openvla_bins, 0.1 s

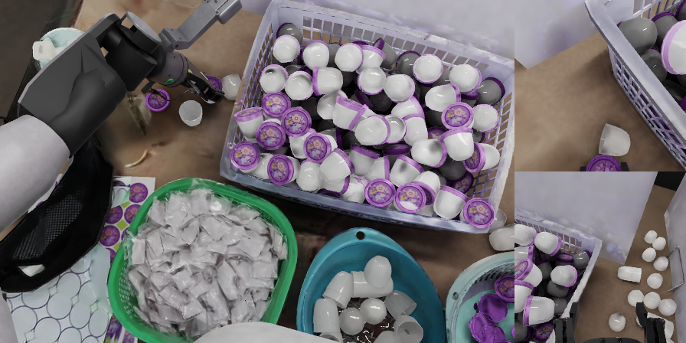R 455 -28 729, 0 -59 81, 100 -4 -2, 70. L -89 -161 955, 32 3 95, 66 71 -25, 44. Camera 900, 0 -33 -94

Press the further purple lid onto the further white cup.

128 128 128 128 128 128 255 128 128 128 127 128 128 210
